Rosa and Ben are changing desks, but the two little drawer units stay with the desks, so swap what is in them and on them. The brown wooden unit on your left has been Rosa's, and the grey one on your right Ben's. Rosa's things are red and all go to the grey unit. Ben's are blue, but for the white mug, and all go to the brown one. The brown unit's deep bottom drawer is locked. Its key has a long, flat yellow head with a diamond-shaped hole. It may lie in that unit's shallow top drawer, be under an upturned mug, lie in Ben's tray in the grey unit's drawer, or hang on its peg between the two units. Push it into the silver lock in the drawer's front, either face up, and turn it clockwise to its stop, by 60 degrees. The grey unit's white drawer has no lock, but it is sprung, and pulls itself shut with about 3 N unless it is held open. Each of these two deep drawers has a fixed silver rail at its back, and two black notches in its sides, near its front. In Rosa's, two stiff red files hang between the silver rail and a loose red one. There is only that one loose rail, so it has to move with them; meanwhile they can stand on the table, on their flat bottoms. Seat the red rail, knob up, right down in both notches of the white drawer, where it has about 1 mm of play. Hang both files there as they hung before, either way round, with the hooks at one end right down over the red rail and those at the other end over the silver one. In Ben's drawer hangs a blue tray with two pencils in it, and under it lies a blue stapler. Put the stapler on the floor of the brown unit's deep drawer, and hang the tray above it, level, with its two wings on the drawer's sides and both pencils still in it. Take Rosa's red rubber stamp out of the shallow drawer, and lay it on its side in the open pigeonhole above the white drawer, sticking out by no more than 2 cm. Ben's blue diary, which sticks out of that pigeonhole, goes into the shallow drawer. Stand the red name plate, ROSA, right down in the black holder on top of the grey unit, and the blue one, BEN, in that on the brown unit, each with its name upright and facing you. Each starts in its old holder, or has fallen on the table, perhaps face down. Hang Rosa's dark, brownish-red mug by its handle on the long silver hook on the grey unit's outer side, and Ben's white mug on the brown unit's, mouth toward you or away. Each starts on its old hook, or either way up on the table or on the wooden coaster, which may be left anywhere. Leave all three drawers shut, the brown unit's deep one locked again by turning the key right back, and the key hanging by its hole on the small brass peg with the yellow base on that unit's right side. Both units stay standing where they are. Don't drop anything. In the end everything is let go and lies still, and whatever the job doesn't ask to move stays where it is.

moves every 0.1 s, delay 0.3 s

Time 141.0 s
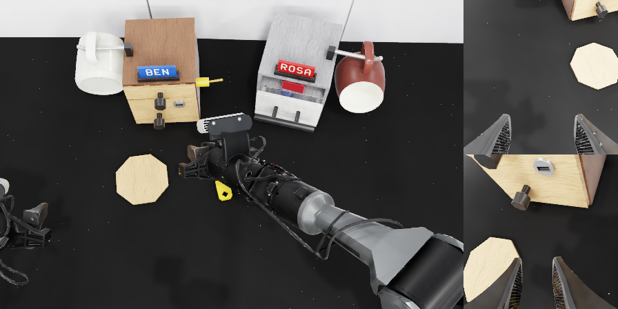C566 R484700343445562556584540537022 L423677310514576564598500478049

R503503492504502502507
R501494499505505500500
R507498492509509501500
R513507481511512502495
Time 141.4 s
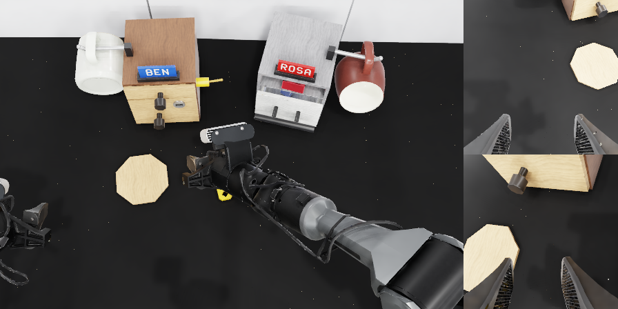C566 R485704340444563554583541538035 L423677310514576564598500478049

R520513475513514503495
R520512477514513498500
R517507480515512494500
R512503489512509494500
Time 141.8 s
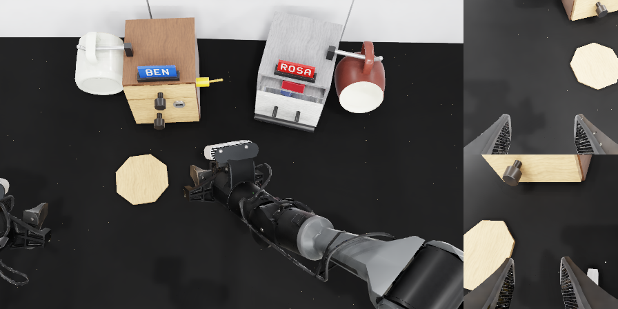C566 R487707335448558563585539534032 L423677310514576564598500478049

R513506490510508491507
R511508490509507490507
R510508491509506490500
R509507491508506490500
